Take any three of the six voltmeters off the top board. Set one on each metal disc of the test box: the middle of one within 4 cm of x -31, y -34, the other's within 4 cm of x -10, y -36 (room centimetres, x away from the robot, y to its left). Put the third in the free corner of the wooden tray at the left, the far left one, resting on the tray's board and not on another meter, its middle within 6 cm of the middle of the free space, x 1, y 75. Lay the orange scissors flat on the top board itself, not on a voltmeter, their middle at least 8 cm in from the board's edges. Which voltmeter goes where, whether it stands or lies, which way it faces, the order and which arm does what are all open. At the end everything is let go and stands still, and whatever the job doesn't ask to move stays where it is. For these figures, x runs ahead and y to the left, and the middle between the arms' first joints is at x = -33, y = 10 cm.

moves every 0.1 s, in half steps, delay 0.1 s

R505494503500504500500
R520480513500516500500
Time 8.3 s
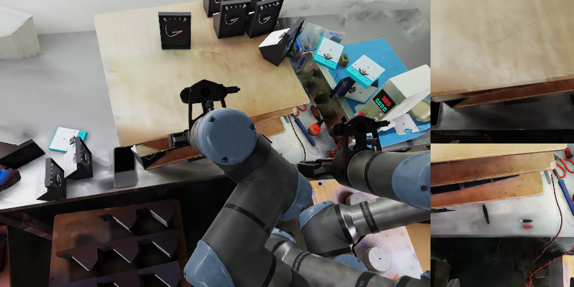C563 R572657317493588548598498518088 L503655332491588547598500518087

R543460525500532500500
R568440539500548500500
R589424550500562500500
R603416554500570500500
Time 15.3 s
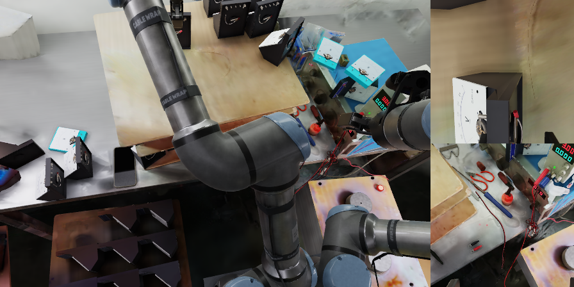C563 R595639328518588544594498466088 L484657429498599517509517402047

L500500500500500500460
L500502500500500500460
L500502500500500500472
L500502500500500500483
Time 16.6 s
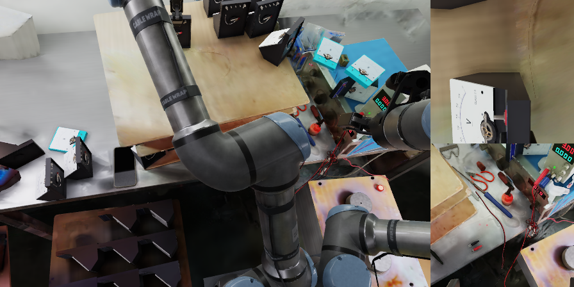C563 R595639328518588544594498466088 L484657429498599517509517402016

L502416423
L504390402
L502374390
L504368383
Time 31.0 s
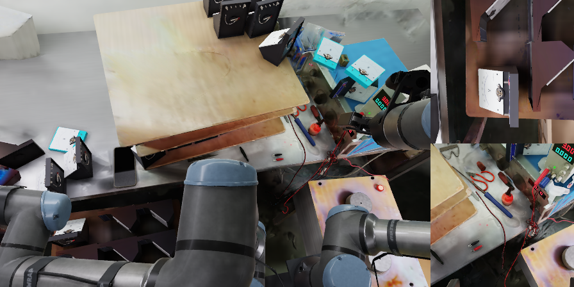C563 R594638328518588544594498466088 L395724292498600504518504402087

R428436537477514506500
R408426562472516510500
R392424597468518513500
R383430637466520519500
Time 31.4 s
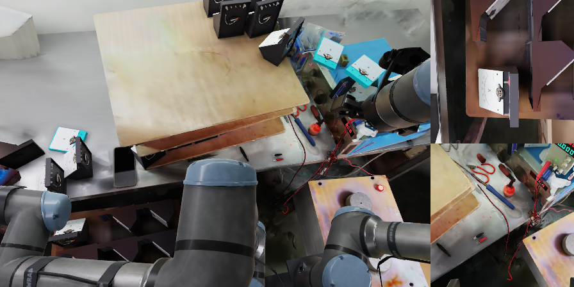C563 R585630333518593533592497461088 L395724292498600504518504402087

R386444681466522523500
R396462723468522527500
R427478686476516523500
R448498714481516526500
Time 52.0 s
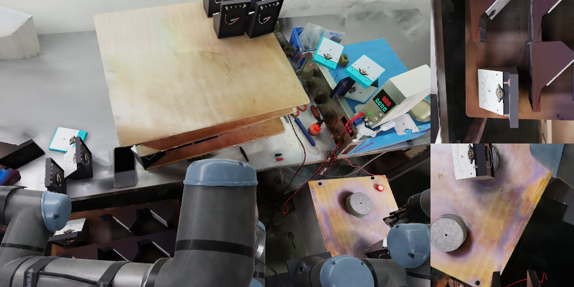C563 R639698299503600507414506450025 L395724292498600504518504402087

R470492764527550510500
R474498710521540509500
R467508721521542511500
R459520733522544514500
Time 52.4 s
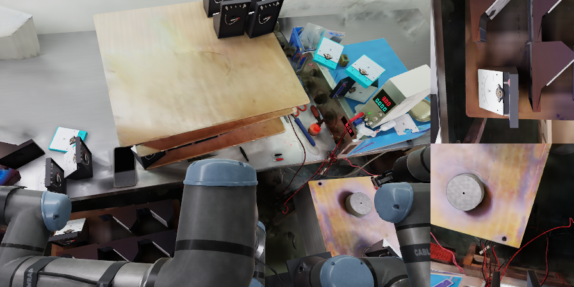C563 R636697327501599517406507468025 L395724292498600504518504402087

R449534755522550517500
R456532705519540515500
R449544708518540516500
R444554704520540517500
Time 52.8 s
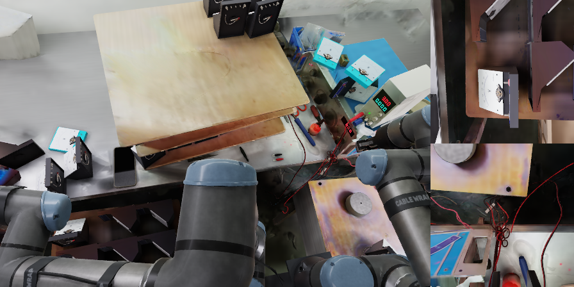C563 R631700354499597525401503486025 L395724292498600504518504402087

R439566708520542520500
R438572700520542520500
R440574678518538521500
R446566646514530519500
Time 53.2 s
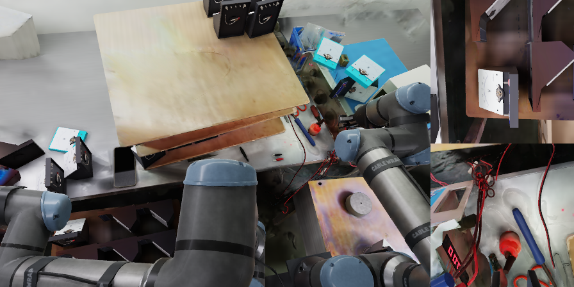C563 R624708379497594533400495503025 L395724292498600504518504402087

R459552607510522514500
R473536568506514509500
R484522540504508505500
R491512521
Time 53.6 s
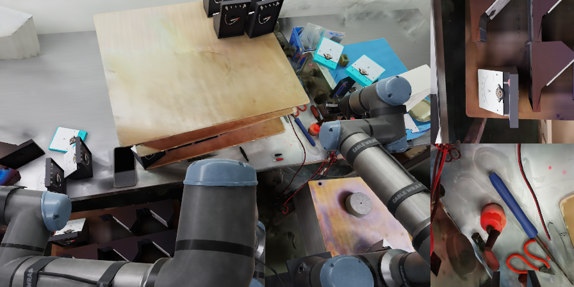C563 R619713391495593538401490512025 L395724292498600504518504402087

R496506509
R498504503
hold
hold
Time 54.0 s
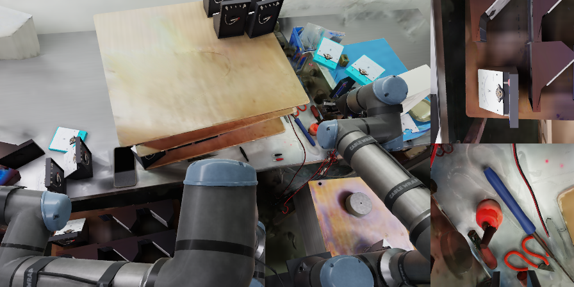C563 R619714392495592538401489512025 L395724292498600504518504402087

hold
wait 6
R496514517
R489552555500498496500
R474608602501496491500
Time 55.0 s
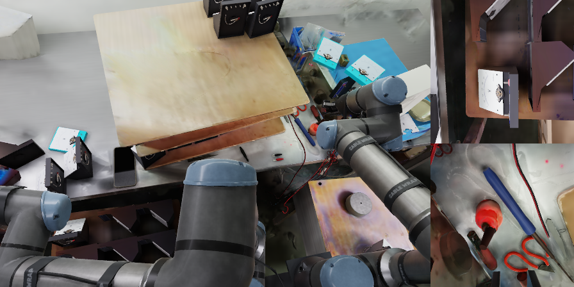C563 R618715393495592538401489512025 L395724292498600504518504402087

R461668646503496485500
R451716661503494481500
R460680629503496485500
R460682610504496486500
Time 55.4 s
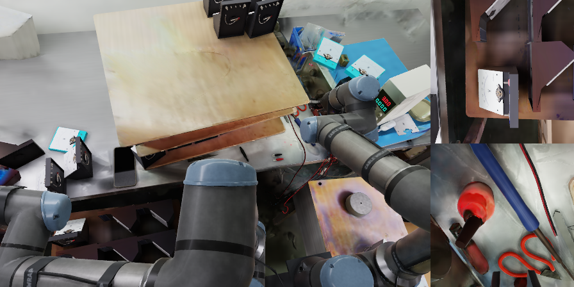C563 R614735409500592538401495510025 L395724292498600504518504402087

R468648579502496489500
R477606554503498492500
R486568534
R493536519
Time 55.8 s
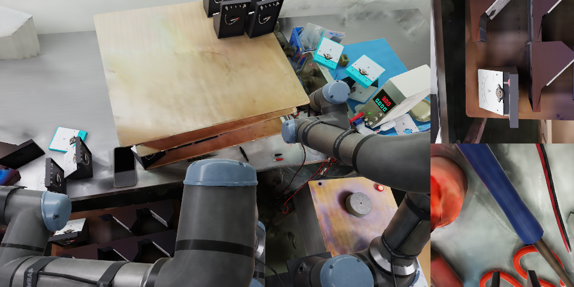C563 R611751417503592539400499509025 L395724292498600504518504402087

R495518511
R497508508
R500502504
hold
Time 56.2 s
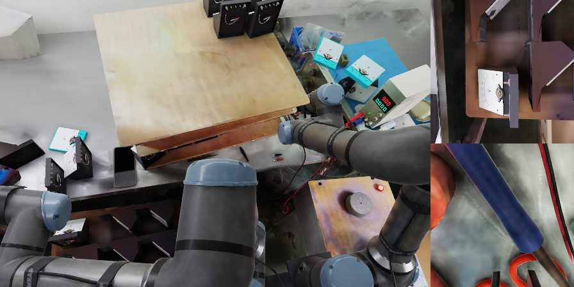C563 R610754419504592540400500509025 L395724292498600504518504402087

hold
R501496498
R501496498
hold
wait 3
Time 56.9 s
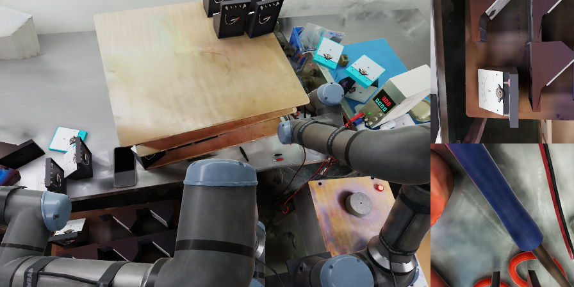C563 R610754420504592540400500509025 L395724292498600504518504402087

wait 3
R500504500
R500506500
R500508500
R500506500
R500508500
R500510500
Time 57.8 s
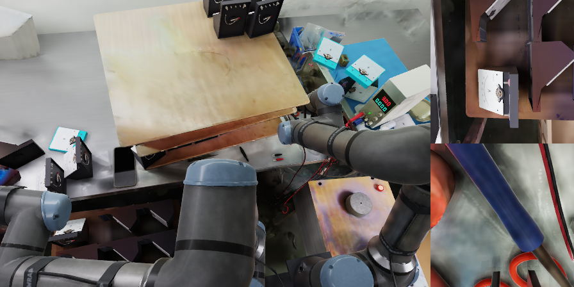C563 R610754419504592540400500509025 L395724292498600504518504402087

R500510500
R500508500
R500508500
R500508500
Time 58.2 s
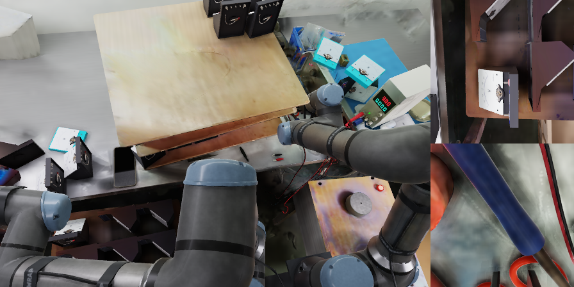C563 R610755419504592540400500509025 L395724292498600504518504402087

R500508500
R500508500
R500508500
R500508500
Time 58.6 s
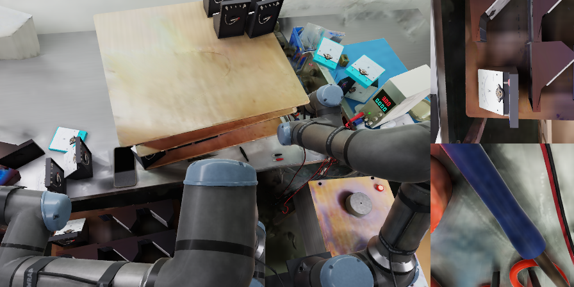C563 R610756419504592540400500509025 L395724292498600504518504402087

R500508500
R499510497
R499512497
R500500500
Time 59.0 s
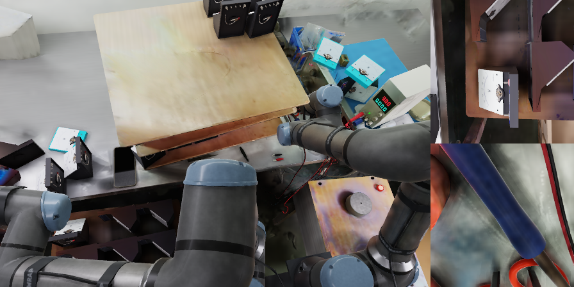C563 R610756420503591541400500509025 L395724292498600504518504402087

R500500500500500500500
R500498500
R501496498
R501494498
R501492498
R501494498
R500494500
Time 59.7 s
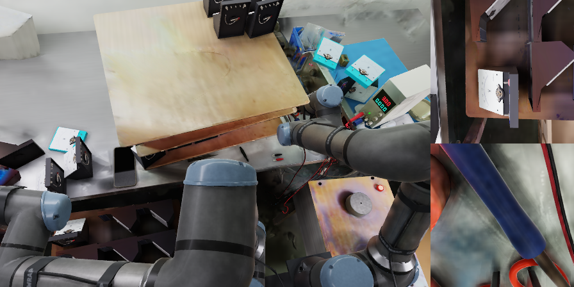C563 R610756420504591540400500509025 L395724292498600504518504402087

R500494500
R500496500
R500496500
hold
hold
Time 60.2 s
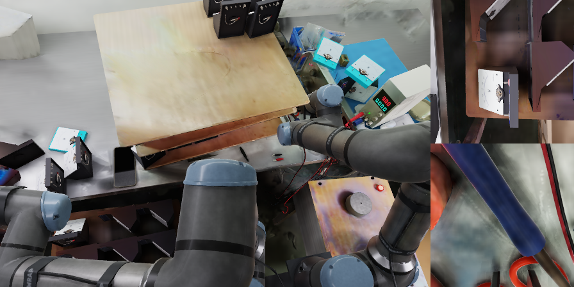C563 R610755420504591540400500509025 L395724292498600504518504402087

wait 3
R500502500
R500504500
R500504500500500500483
R500504500500500500483
R500504500500500500483
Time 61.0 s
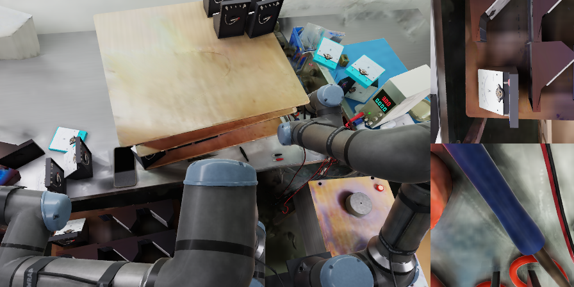C563 R610755420503591541400500509025 L395724292498600504518504402087

hold
R500502500500500500490
hold
hold
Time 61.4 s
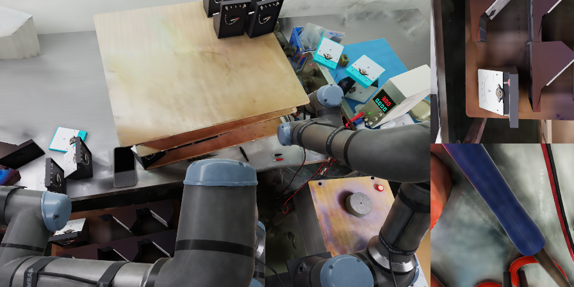C563 R610755420503591541400500509008 L395724292498600504518504402087

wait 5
R501500498500500500492
R501500498500500500492
R501500498500500500492
hold
hold
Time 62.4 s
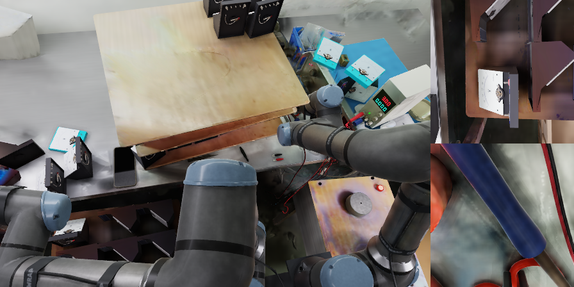C563 R610756419503591541400500509008 L395724292498600504518504402087

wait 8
R503496502
R509494501
R512494503
R516494505
R513490506
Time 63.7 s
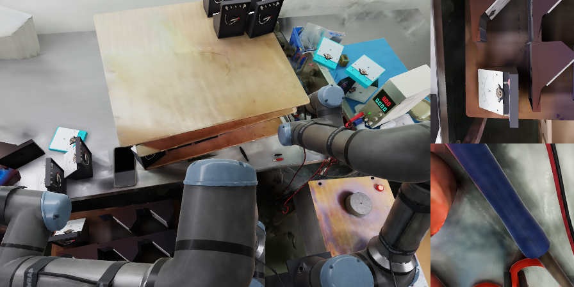C563 R611756419504591540400500509007 L395724292498600504518504402087

R508488505
R504476505
R501466506
R496450495500500507493
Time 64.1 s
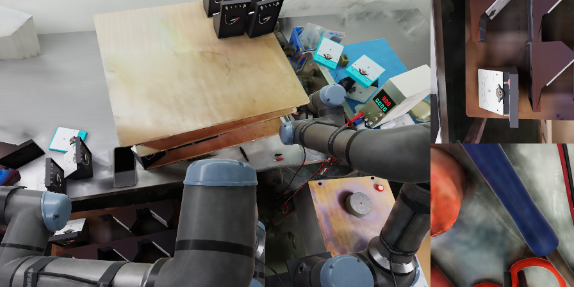C563 R612754419504592540400500509007 L395724292498600504518504402087

R491440487499500516493
R487426472497500527493
R483416460496502536493
R483406446495502537493
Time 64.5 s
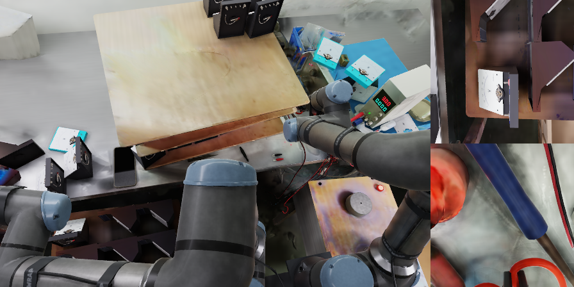C563 R611747417497592539401493509007 L395724292498600504518504402087

R483398434498504537493
R492382421499506528493
R498368411499506521493
R507356404501504510493
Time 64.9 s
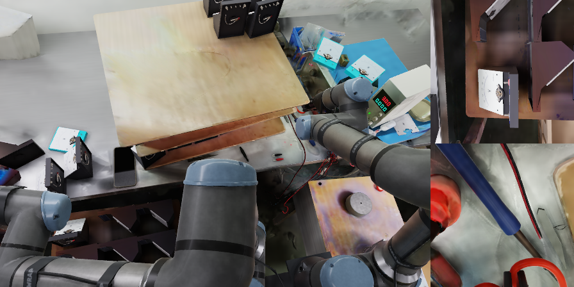C563 R610735409485591538403479511007 L395724292498600504518504402087

R512348401502504501493
R511382424
R513380425504500491493
R514376426504498486493
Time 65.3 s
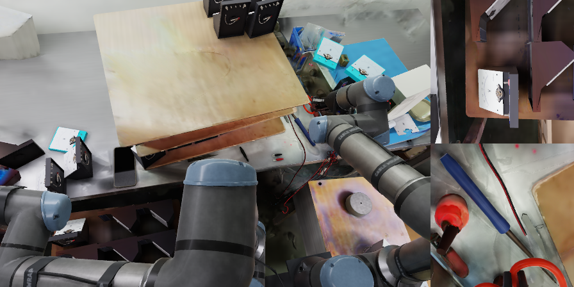C563 R611720399484591538403478512007 L395724292498600504518504402087

R514360426504492483493
R513344425503488481493
R509334430504484479493
R505368448504486483493
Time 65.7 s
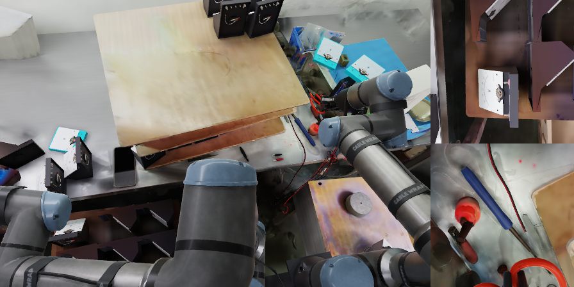C563 R613702389490592539401485509007 L395724292498600504518504402087

R503364452504484483493
R491358463504480483493
R479342470504474483493
R467334477505470484493
